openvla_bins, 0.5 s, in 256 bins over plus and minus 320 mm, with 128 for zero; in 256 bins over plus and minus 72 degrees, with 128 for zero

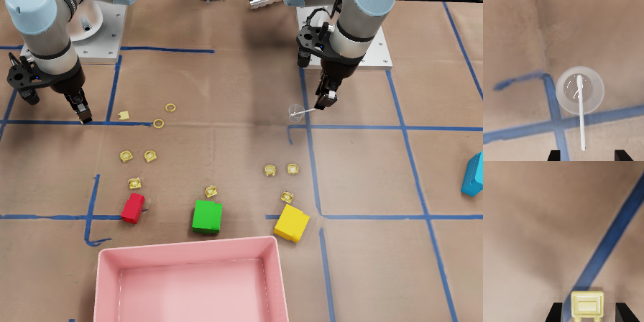R -375 -113 938, -6 49 87, -53 -75 39, 36. L 184 -144 921, -13 48 87, 16 -85 49, 36. Camera 804, 6 -49 -87

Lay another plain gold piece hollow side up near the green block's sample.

128 129 129 128 128 128 88 128 128 128 128 128 128 103
